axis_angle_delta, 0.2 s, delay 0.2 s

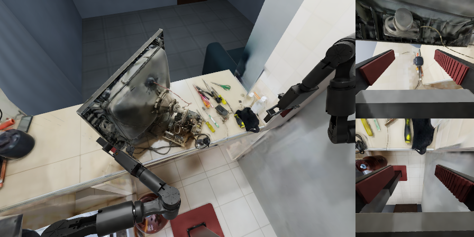R 438 -440 235, -2 -1 -100, 0 -100 1, 86. L 547 342 262, 79 58 -21, -12 -19 -97, 86. Camera 228 127 864, 49 -16 -86, -32 -95 0

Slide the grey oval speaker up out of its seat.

right position: 0.0 0.0 0.0; rotation: 0.85 0.53 0.04 0.1
left position: 0.0 -6.2 2.3; rotation: 0.59 -0.47 -0.66 16.5
